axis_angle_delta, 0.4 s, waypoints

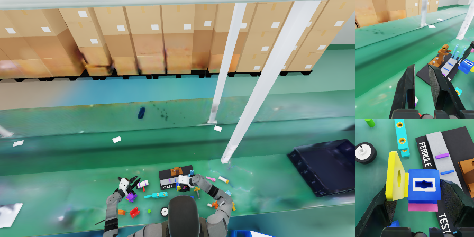R 259 0 93, 5 69 -72, 99 -12 -4, 53. L 283 254 234, 74 -63 -23, -65 -76 0, 17. Camera -47 25 1129, 66 -4 -75, -7 -100 -1

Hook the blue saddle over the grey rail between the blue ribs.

right position: 0.8 1.7 2.3; rotation: 0.04 0.04 -1.00 20.1; gripper: 1.2
left position: 0.0 0.0 0.0; rotation: -0.87 -0.50 0.01 0.1
